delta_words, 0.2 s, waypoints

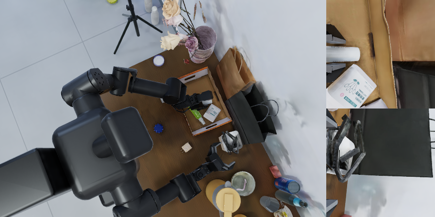R 305 1325 -3, 80 26 54, 56 0 -83, 107. L 207 1461 270, 60 79 14, 23 0 -97, 37. Camera 1488, -2 99 16, 100 2 0

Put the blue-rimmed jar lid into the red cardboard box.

R close 1 L left 1 away 2 tipaway 0 open 4
